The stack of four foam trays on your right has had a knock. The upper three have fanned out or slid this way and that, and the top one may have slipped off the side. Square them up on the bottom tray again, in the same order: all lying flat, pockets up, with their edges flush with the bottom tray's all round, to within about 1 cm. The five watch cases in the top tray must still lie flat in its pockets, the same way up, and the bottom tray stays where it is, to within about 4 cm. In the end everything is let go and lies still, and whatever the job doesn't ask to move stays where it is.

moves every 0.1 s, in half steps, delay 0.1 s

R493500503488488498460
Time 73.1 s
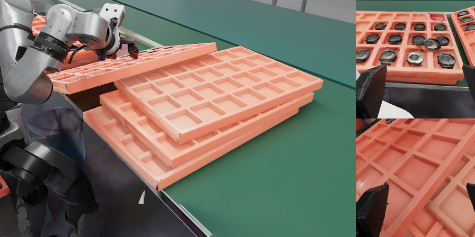C532 R462574438514558580598504480080e428567383 L359576506571528565568501426080e305538441

R486500508479478496460
R481502511470470496470
R479504511470468496489
R478504509471468497500e535434491
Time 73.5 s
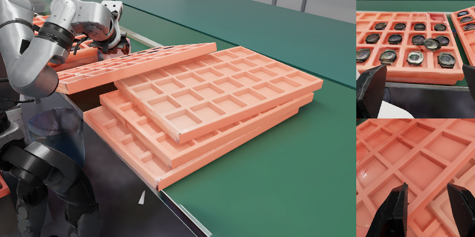C532 R460573440505569572600498495037e433561382 L359576506571528565568501426080e305538441

R478502509471468497500e533432497
R476500515473466498500
R476498519475466498500
R475502517473468498500
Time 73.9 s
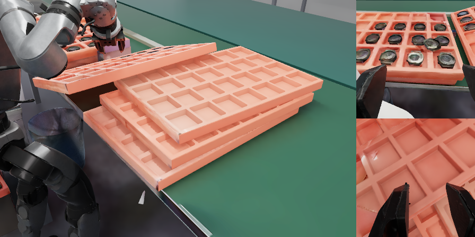C532 R455574442493582557599497517037e439550383 L359576506571528565568501426080e305538441

R473500518475468498500
R481500512482478499500
R481502512487482501500e516462517
R478502516487482501500e517462519
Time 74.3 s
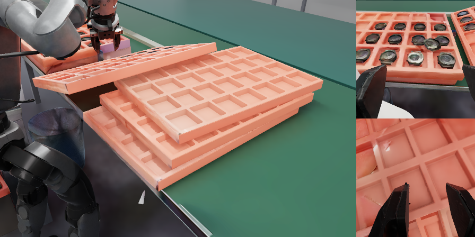C532 R452574444486588545595499532037e444543387 L359576506571528565568501426080e305538441

R474500520487476499500
R475502522489478500500
R476504519492482501500
R475506522494484502500
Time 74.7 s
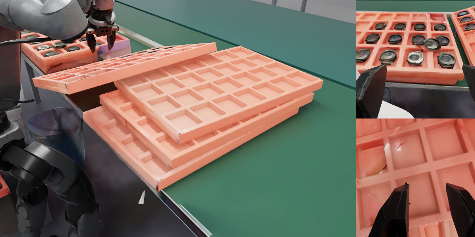C532 R447575447480592534589502546037e448536392 L359576506571528565568501426080e305538441

R474506520494486502500
R476504519495486504500
R476506519497490503500
R476506521500492504500
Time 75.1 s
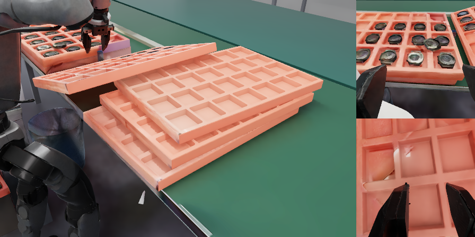C532 R442577450477593528584505554037e450531396 L359576506571528565568501426080e305538441

R475508522502492504500
R473508524502492506500
R473506524504492505500
R474504526504494505500
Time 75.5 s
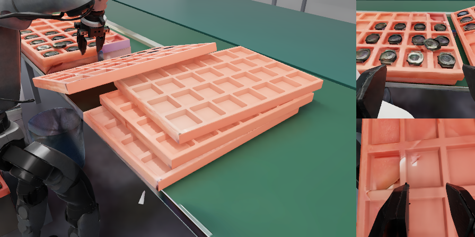C532 R438579453474593526581507558037e450526400 L359576506571528565568501426080e305538441

R474506526504494505500
R479504522504496505500
R479504522506498504500
R478504525509498505500
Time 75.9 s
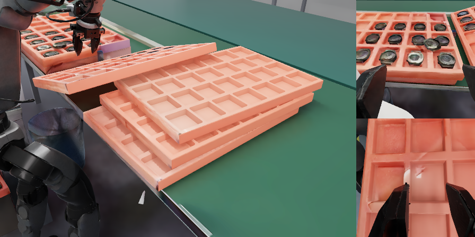C532 R434580456471592526579508561037e449521404 L359576506571528565568501426080e305538441

R476508525508498503500
R474508526509498505500
R472508527509498505500
R472508527509498505500
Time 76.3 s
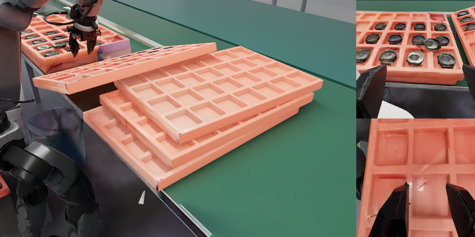C532 R430583459469591527578508563037e449518408 L359576506571528565568501426080e305538441

R472506527509498505500
R478504525509500505500e503502518
R479502527511500504500e505506517
R478502531512500503500
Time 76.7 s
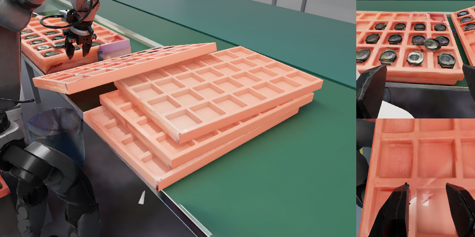C532 R425586461466590528577510563037e449517413 L359576506571528565568501426080e305538441

R477502534513498501500
R474504531511500504500
R474506531511502504500
R476502534512502503500
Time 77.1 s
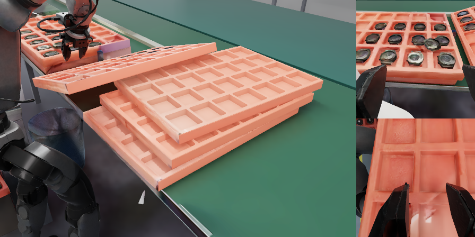C532 R422588464464588530577509563037e450518417 L359576506571528565568501426080e305538441

R481496541514500498500
R489488540521498498500
R499480538519498494500
R504478531517498493500
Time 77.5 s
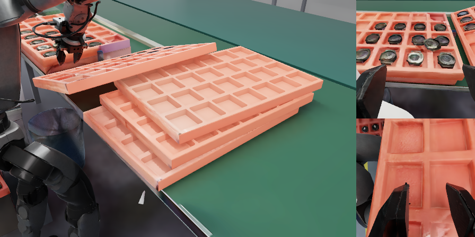C532 R418590467462586534577509563037e453526418 L359576506571528565568501426080e305538441

R504488514507500497500
R504492509
R503494507
R503494507
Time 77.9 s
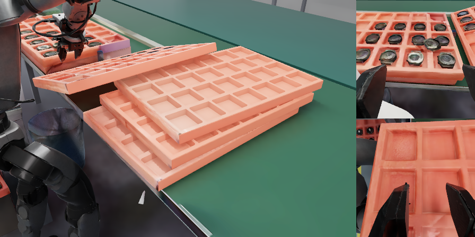C532 R418590468463586536577507563037e453526418 L359576506571528565568501426080e305538441

R504496505
R503496503
hold
hold
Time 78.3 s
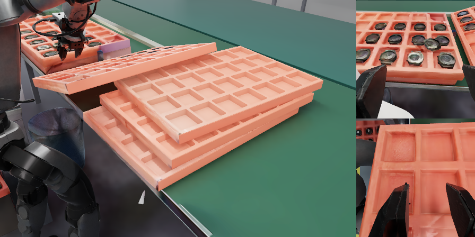C532 R418589469463585537577506563037e453526418 L359576506571528565568501426080e305538441

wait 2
R503500501e500500500
R506500499501502497500e499498498
R513500499500502496500e498494496
R523500497499506492500e497492493
R531502496498508490500e496490491
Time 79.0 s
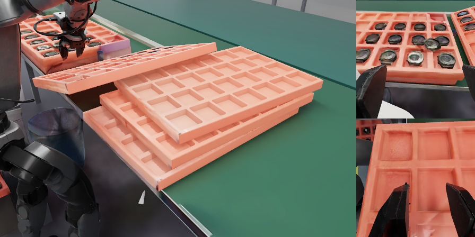C532 R419589469465586538578504562037e453526417 L359576506571528565568501426080e305538441

R539502494500512489500e496488486
R543500493499514487500e495486483
R546500491499518487500e493488479
R549500488499520487500e494488476
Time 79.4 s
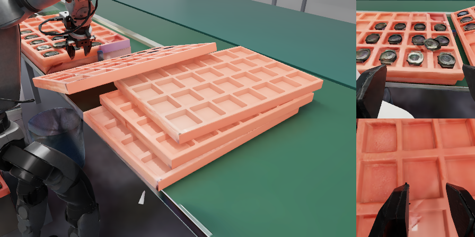C532 R426588469475588541582497557037e452524414 L359576506571528565568501426080e305538441

R553498486500522489500e493490473
R554498483501524491500e492492471
R553498482501526493500e493496468
R550500481500528496500e493500468
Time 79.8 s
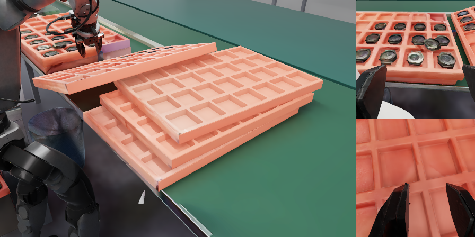C532 R437585468489587548589487544037e451522409 L359576506571528565568501426080e305538441

R544502481502526499500e496506469
R540504483503526501500e496510471
R537502489505526502500e496514471
R530500494509524505500e498518475
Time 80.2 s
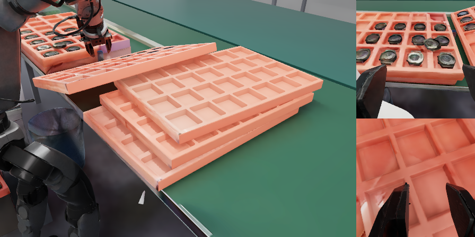C532 R444585466497585552595485529037e450524403 L359576506571528565568501426080e305538441

R519502498510522509500e501526476
R509504505512518512500e505534481
R496512506509514516500e511542489
R482536494499510522500e513548494
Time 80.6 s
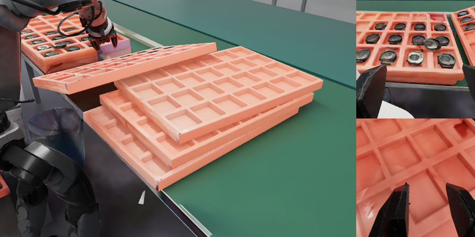C532 R447580471500576565597485518037e450529399 L359576506571528565568501426080e305538441

R470556487490508526500e512544503
R463542501495502524500e514538512
R456534508497496523500e514536518
R449530513495492519500e515534524
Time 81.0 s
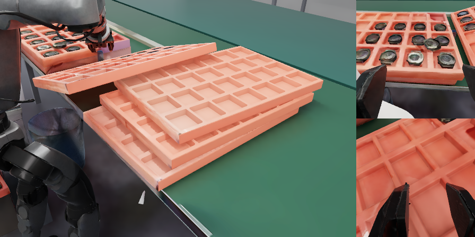C532 R442585472491575565599497517037e453536400 L359576506571528565568501426080e305538441

R444524517496488517500e516530532
R440528513493484514500e516526537
R438528507490480513500e515520539
R436524508491478508500e513516545
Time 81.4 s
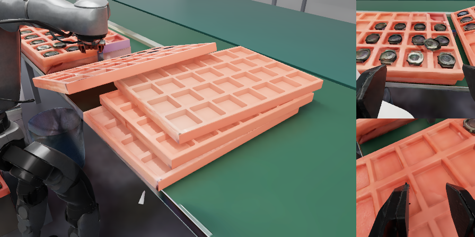C532 R430587477476573565596507528037e456542407 L359576506571528565568501426080e305538441

R438524503489476505500e512510547
R442524497488476503500e510504548
R447524492487476499500e507498547
R452522490488476497500e504494546
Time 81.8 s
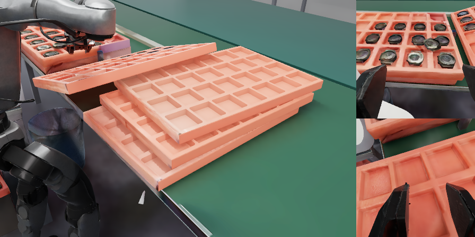C532 R420589480466574558590509542037e458544416 L359576506571528565568501426080e305538441

R459522490487478495500e504492544
R468522486488480492500e502488540
R474520485489480489500e501486537
R482518484489482489500e499486533
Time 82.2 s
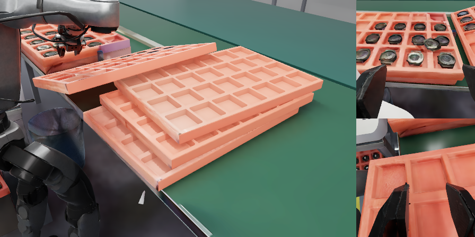C532 R413592479462578549584506554037e458543424 L359576506571528565568501426080e305538441

R484516483491484489500e497486529
R491516484492488491500e497486523
R494512487492492492500e497488519
R495510489493494494500e497492514
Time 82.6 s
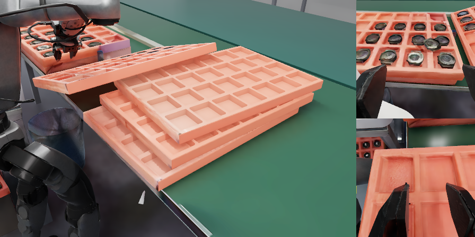C532 R411594477462582543579504561037e458541429 L359576506571528565568501426080e305538441

R498504494496496495500e499494509
R502502495e499496503
R503500497
R504500498
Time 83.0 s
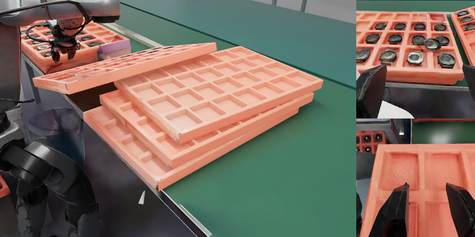C532 R410594476463584540577504564037e458540431 L359576506571528565568501426080e305538441

hold
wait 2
R495504509
R487510516502502499500
R481514521
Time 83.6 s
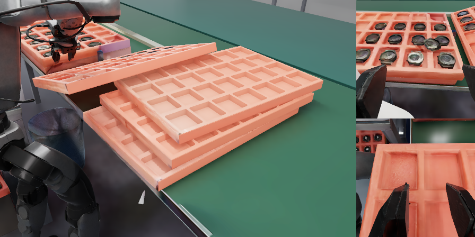C532 R409595477463584540577504564037e457541432 L359576506571528565568501426080e305538441

R481516521
R482514519501502497500
R486512517
R488510514
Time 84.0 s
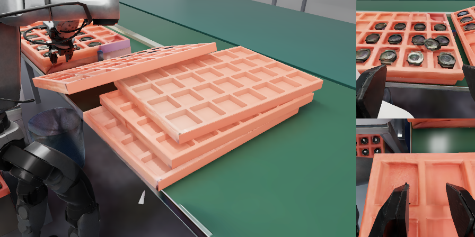C532 R406598480465584541578502563037e456544438 L359576506571528565568501426080e305538441

R488510514499500498500
R488510512
R487508510499500498500
R489508509
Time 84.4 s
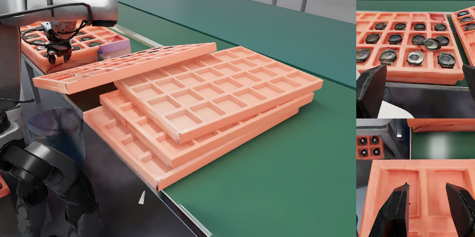C532 R404599482465584541578502563037e454545441 L359576506571528565568501426080e305538441

R489508509499500498500
R494504507
R494504507499500498500
R493504505
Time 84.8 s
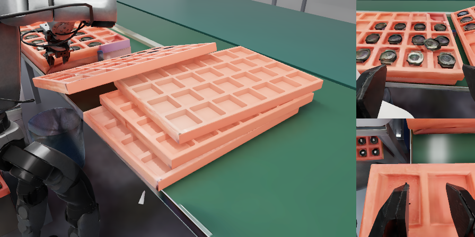C532 R403601484466585540578501562037e453547444 L359576506571528565568501426080e305538441

R492506506499498498500
R492504506
R492504506498498496500
R492504506
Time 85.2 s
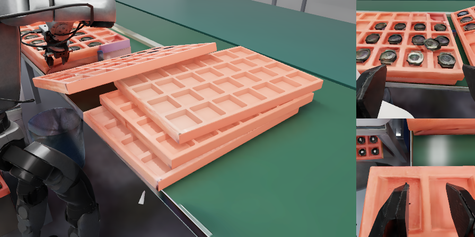C532 R401602484467586540578501563037e452547445 L359576506571528565568501426080e305538441

R494506502e493516505
R498508501e498518496
R500506500
R502504504
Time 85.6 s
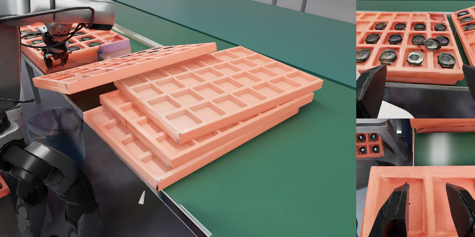C532 R401603484468587538578501562037e451549446 L359576506571528565568501426080e305538441

R500508500
R500508500
R498504501
hold
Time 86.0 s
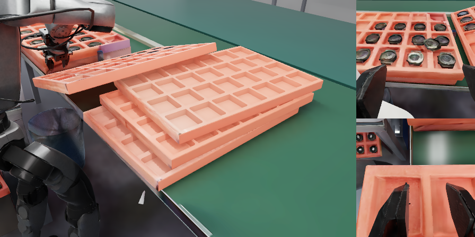C532 R401604484468587539578500562037e451550445 L359576506571528565568501426080e305538441

hold
hold
R498504501
R499508498
R501510497
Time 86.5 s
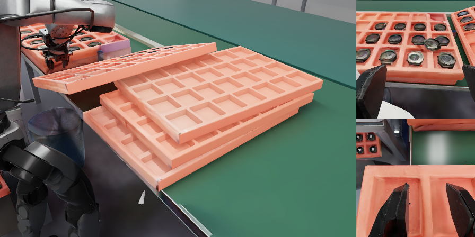C532 R401605484468586539578500562037e451551445 L359576506571528565568501426080e305538441

R501510497
R502508499
R502508499
R502508499
